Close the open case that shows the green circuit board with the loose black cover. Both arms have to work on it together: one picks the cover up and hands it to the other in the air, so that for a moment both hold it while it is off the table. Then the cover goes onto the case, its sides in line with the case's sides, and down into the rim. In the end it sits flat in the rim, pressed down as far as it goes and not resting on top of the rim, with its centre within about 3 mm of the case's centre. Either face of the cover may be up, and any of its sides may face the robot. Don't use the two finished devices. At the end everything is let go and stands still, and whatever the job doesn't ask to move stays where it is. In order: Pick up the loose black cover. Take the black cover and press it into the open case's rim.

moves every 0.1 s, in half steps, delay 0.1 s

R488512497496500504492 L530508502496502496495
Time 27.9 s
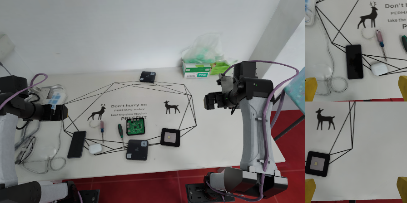C550 R567634358499587550600499505095 L390636349497587549600502503094

R476526496494500508492 L558516504493504492495
R472532494491502511500 L572522505489506487500
R466534496491502513492 L576528503487504485494
R466528498495504514492 L576532503485500485494
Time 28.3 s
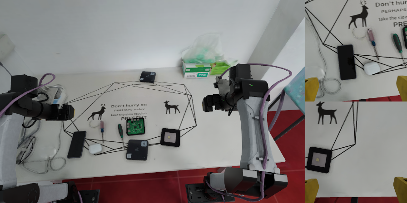C550 R565639357496589545600501506085 L398638350502588547600499498089

R464526500497502516495 L576534503485500485500
R464526500499504516491 L578532503485500485495
R462524500501504516492 L576532505485498485495
R462522500501504516500 L578532507487498487500
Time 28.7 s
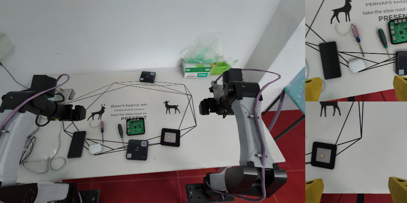C550 R560646356492592538600507504073 L411642351510591540600492494082

R462522502501502518492 L580534509487498485494
R464524504501504518492 L580534509489498485494
R462528502499502518495 L581532511489500485500
R462528502499502518491 L585534511489500483495
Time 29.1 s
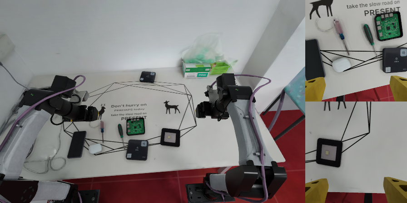C550 R556653355487593533599513502064 L424647351516593534599486493075

R462528502501502518491 L589534512489502483495
R462528504501502518500 L590536510487502483500
R470514504503502514500 L566526508491500485500
R472514506503502514492 L564526506491500485494
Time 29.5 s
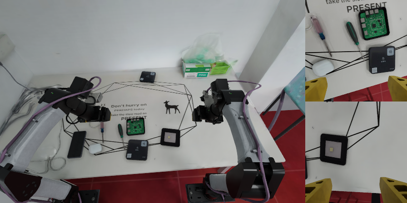C550 R551660354482594529598519501055 L437653353522593528597480490070

R472520506503502514492 L570530506491500485494
R468532502499502516500 L586536506489502485500
R472520502501502514500 L570532504489502487500
R472518504501502516492 L568534506489502487495
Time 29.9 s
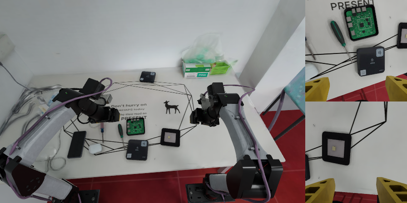C550 R549665354478594526597523499048 L448657354527593524596475490065

R472522506501502516492 L570534506489502485495
R468534502499502518495 L582542505487504485500
R472524504499500514500 L568534502489504487500
R474524506499500516492 L568536502489504487494
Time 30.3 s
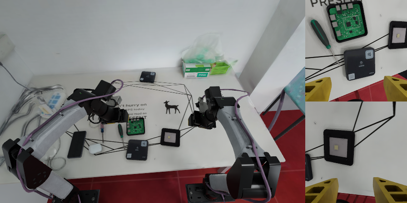C550 R546671353473594523596528497040 L458663355532593519595469489060

R473528508499500516492 L570536502489504485494
R472542504495502518495 L582546503487504483500
R476532504495502514500 L566538500489504487500
R474530506497500516492 L564540500489504487494
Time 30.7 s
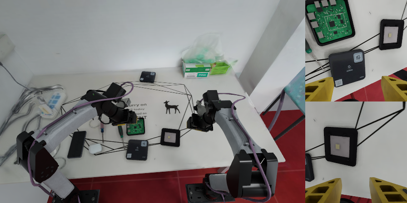C550 R544676353469593521594532496032 L468669356538592514593464489055

R473530508497500516492 L568540502489504485494
R472542504493500518500 L578548503487506483500
R472546502491500519492 L584558501485508483495
R472546504493500520492 L584558501485508481495
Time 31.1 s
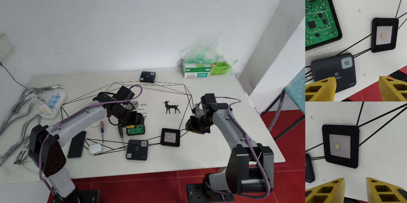C550 R542683353465592517593537494022 L477676356542590509590459489048

R474540504495502520495 L580552503487508481500
R476540506495502520492 L578552503487508481494
R476538506495502520493 L576552503487508481494
R478538507495502520500 L572546505489508479500
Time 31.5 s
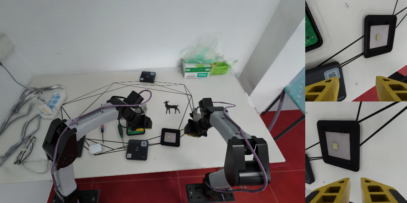C550 R539691352459590512590542491010 L487686357548588501587453489041

R482524505497502516500 L558526504493506482500
R484518505497502514491 L550518505495504484495
R486514507497502514491 L544516503495504486495
R488518503495502514500 L540520501493506488500
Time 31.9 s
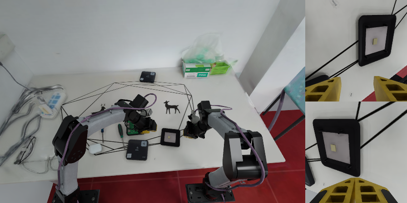C550 R537695352455589510588546490000 L494693357553585497584447489036

R488518499495502512500 L536522500493506488500
R490514499497500512500 L532516498493506490500
R490510499497500510500 L530510498495504490500
R490508501497500510500 L528508498495504490500
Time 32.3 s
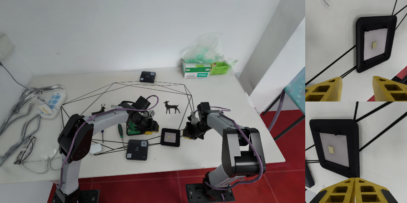C550 R537698352452587509587548488000 L497697358555583494583444490035

R490508499497500510500 L528510498495504492500
R490510497497500510500 L526512498495504492500
R490508495497500510500 L524512498494504494500
R492506497497500508500 L520506495496504494500
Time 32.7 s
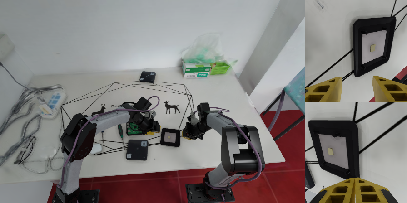C550 R536700353451587508586550488000 L499699358557582493581443490035

R492502497497500508500 L516500497496504494500
R494500500497500508500 L514498495498504494500
R494500498497500508500 L514498495496502496500
R494498498498500506500 L512498495
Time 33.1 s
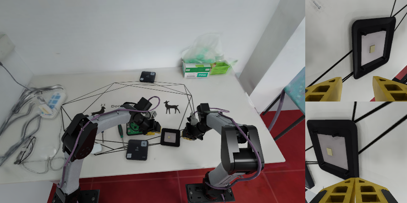C550 R536701353450586508586550487000 L500699358558581492581442490035

R494498498 L510500495
R494498498 L506502496
R496500498
hold
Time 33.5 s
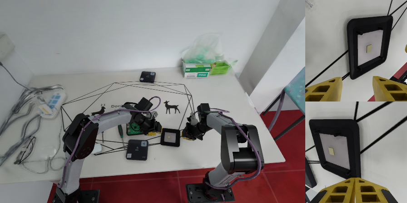C550 R535700352448585508584552487000 L501699358559580491580440490035

hold
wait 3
R504506506 L510506503502500500500
R507514514502498500500 L522510507
R507522516 L526522508502500498500
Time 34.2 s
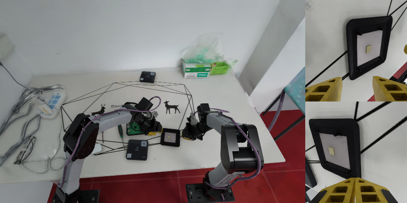C550 R535701352448585506584552487000 L502700358559580490579440490035

R507524520506496498500 L521532509
R505524518508496499500 L512538507504500496500
R505528514510496499500 L505540508
R501528510508498499500 L504536504
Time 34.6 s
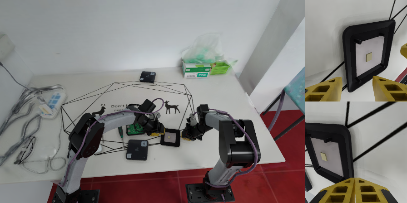C550 R536705354448585506584552488000 L505704359560579491579439489035

R499524510506498498500 L502534500
R495514512506500498500 L504528496
R491508511 L508522495
R491504509 L512516493
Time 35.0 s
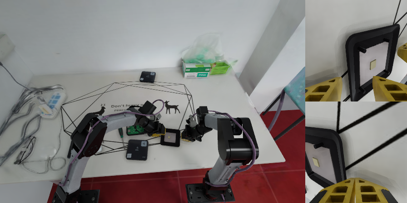C550 R536709354448585507585552489000 L507707359561579492578438488035

R490502507 L514512493
R494502506 L516508497
R498502504 L518506499
R500504502 L514506501
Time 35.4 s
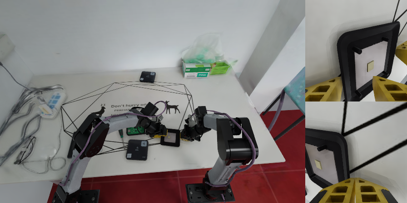C550 R534709355448585508584553490000 L509708358561578490578438488035

L508506503
L506504502
L504502502
L506496500
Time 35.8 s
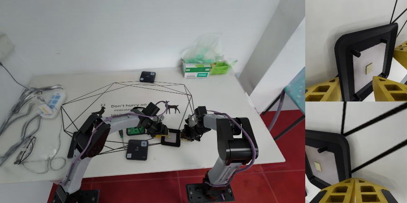C550 R534709355448585508584552489000 L511708358561578491578438489035

L508488499
L514480499501498490500
L518472497497498478500
L518466497496500466500
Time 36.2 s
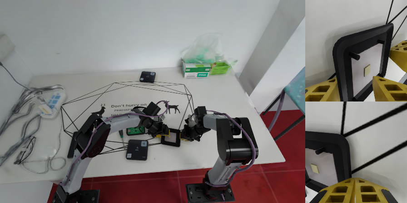C550 R534709355449585508585552489000 L512707358562578491577437490035

L518456495497500460500
L524440500499502454495
L522432503499500452500
L518438507502500462494
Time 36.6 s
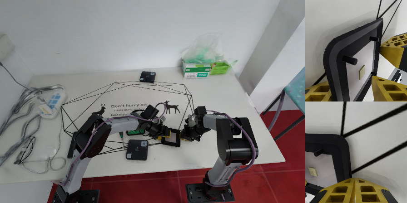C550 R534709355449585508585552489000 L515707355573567487567426493032

L513442511506500472500
L509448513507500480492
L505454510509498485494
L499462510507498488485
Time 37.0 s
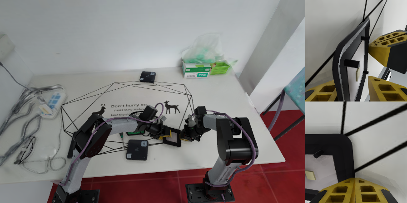C550 R534709355449585508585552489000 L517705355579559486559419494023

L495466510507498490487
L495466508507500490484
L490482507504496498488
R504478500 L486476507504496500489
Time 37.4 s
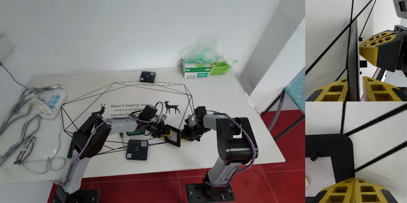C550 R534709355449585508585552489000 L519703356582555486555417493012

R506458498 L482466507504496500489
R512428499 L479448509
R518398503 L477430509
R517384509509508511500 L469414518506482492490
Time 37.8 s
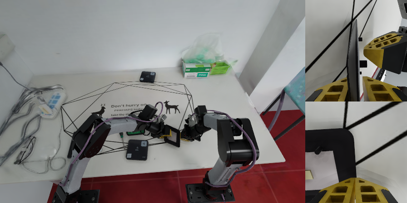C550 R535705354449586506585552488000 L518702355581556485556418494012

R514386507507516522500 L462400528507468482490
R484402507504522532500 L450406537507456478490
R455408515504526538500 L445416551510450475490
R453428515504520530500 L461434552511460479490
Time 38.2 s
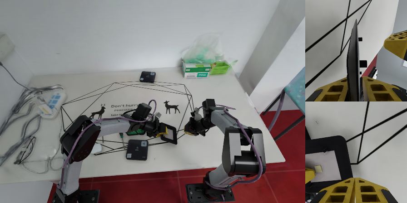C550 R537692357444581514580558482000 L512694355584554494554416503012

R442428526508520533500 L456438555512460477490
R434432534510524535500 L450436557512458475490
R444440532510522529500 L453440547511464479490
R438438536512524531500 L449434553514460477490
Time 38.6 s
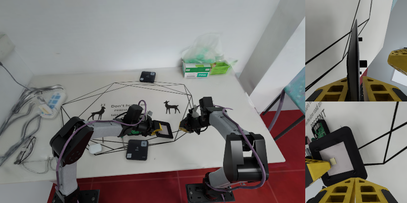C550 R529685359436574521570567475000 L505692360587549509548413514012

R433436544514528533500 L444430557516458475490
R439442538512522531500 L449438547516462477490
R437436544514524533514 L443438552516460477490
R435432552516528535511 L438436554516456475490
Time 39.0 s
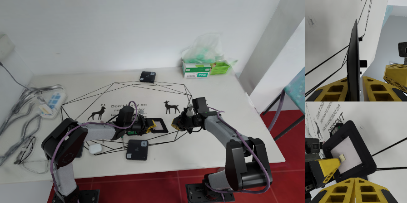C550 R519681362431566528559575469001 L497690365587544524539411522012

R443438544516524529508 L445440547515462479490
R437434548518528531510 L439438550516458477490
R438428558520534533510 L435436552518456475490
R449434551520528527506 L443440542515462479490
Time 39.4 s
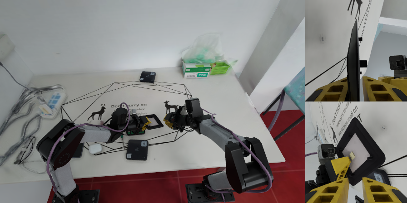C550 R509678365426557536545581464018 L490689370584539539529409528012

R449432553520530529512 L441440544515462479490
R454436555520530529512 L445438543517462479490
R455446551518530527506 L443442538517462479490
R467454540515522521500 L456446531515470483490
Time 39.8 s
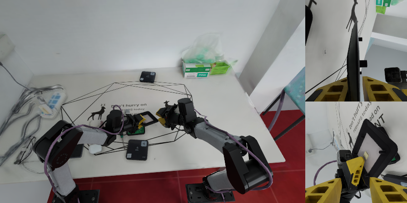C550 R500673370425547547532587463032 L483688374579534552519407532012

R477454539515522521511 L460444530515472483490
R480454537515520519511 L462444528517474485490
R478458533515518517506 L460448524515476485490
R480462529513516515500 L463450522515478487490
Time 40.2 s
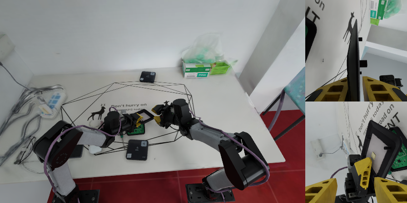C550 R495671373426541553523590462043 L479687376574531560512406533012

R484460527513514515500 L465450520515480487490
R486460527513514515500 L467450518517480489490
R484460525515512515500 L467452518515480489490
R482460525515512515500 L467452518515480489490
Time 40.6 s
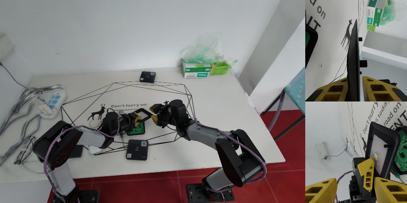C550 R493670374427538556517591462043 L477687378571529564508406534012

R487460521513510513500 L469452516515484491490
R495462520513508511500 L473454512515486491490
R499462518513508509500 L477454511514490493490
R499464516514506507500 L479456509514490493490
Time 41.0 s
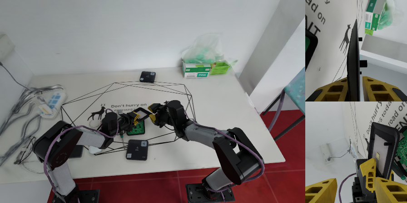C550 R491669375427535559514591462043 L475686379569528567505406534012

R499466514512504507500 L479456509514492493490
R497468514512504507500 L479456509514492493490
R497470512512504505500 L484460507514492495490
R497476510510502505500 L492472505510494497490
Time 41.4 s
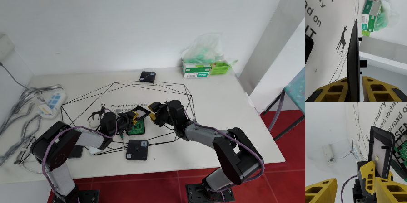C550 R491668376428533561512593464043 L473683380568524569502405531012

R498482506506500502500 L498488502
R500486504
R500492502 L500506498
R500494502 L502506496
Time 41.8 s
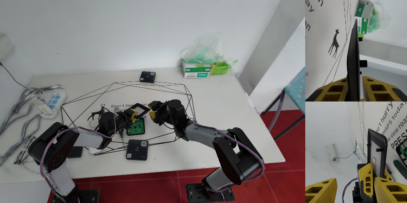C550 R491666377428530562510594467043 L472680381566520572500404527012

L502506496
L502504498
hold
R500504496
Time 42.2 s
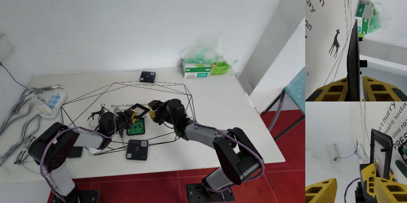C550 R490665377428530562510594467043 L472681381566521572500404528012

R500504496
R502504498
R502504498
R502504498
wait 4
R497512492502500504500
R493524486505498508500
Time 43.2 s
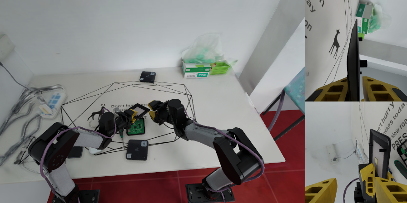C550 R491665377428530562511594467043 L472681381566521572500404527012

R489538481507498510500
R485544483507496512500
R478540493509496515500
R478532499511496517500
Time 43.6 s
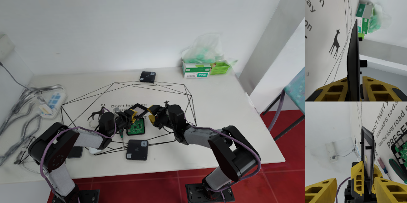C550 R490672374426528561510595469043 L472681381566521572501404527012

R472522506511498515500
R469516510509498513500
R475504510507500510500
R477496515505500510500
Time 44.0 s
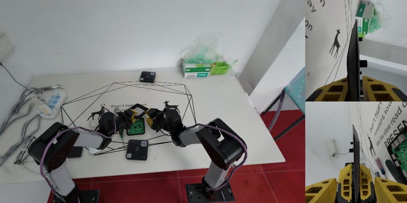C550 R486678375424524560507596471043 L472681381566521572501404528012

R477490519505502508500
R477492521503502508500
R479500517502502506500
R487506513
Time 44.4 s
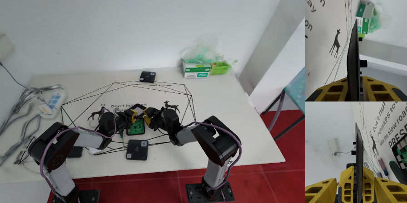C550 R483678377423521560505596474043 L472681381566521572501404528012

R487506513
R485506513
R483504515
R485504511500502504495
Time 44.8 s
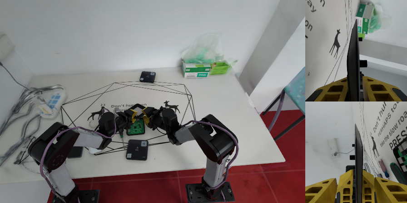C550 R481678378423521560505596474043 L472681381566521572501404528012

R491504509500502504495
R494502508500504504487
R496504506500504504490
R496504506500502504480
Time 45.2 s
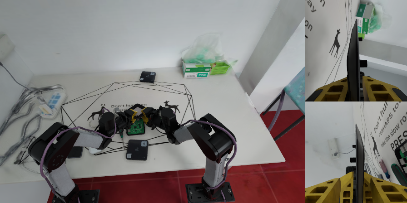C550 R480678379423520560505596474032 L472681381566521572501404528012

R496504506500502504485
R496504504498502502478
R496498504500502502485
R498496502502500500489
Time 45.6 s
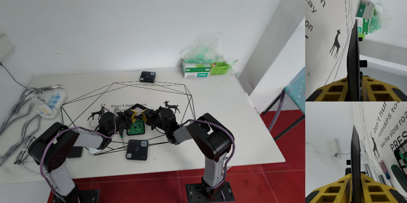C550 R480679379423520561504596473012 L472681381566521572501404528012

R498496502502500500489
R498496502502500500489
hold
hold
hold
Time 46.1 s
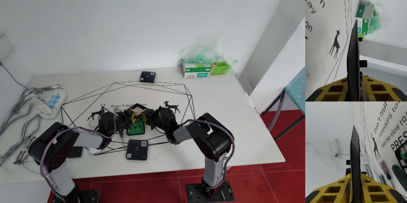C550 R480679379423520561503596473012 L472681381566521572500404528012

hold
L500500498500500500514
L498500498500502500511
L493500492500500500523
L487498485500502500513
R502504500 L476494468498502500510
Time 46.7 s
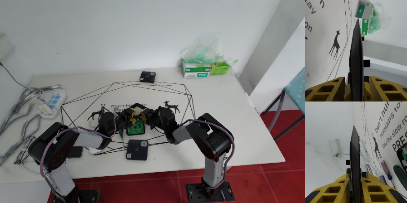C550 R479679380423519561503596474012 L472681381566521572501404527031

R502504498 L463486454
R496506496500486494490 L457476453497506508500
R492508494501474488490 L461476459493510518500
R485514491501462482490 L464488464486514525500
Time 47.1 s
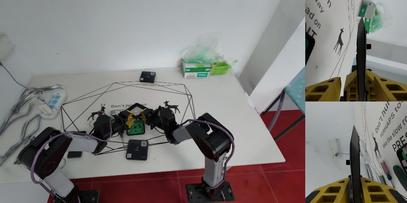C550 R479678380422519560505597475012 L467679375566523571503404528037

R485526487499456478490 L465508460478516533500
R483542479498452474490 L464520462474516536500
R484554473496448472490 L462522462474518536500
R486558471494446472490 L458524465474518536490
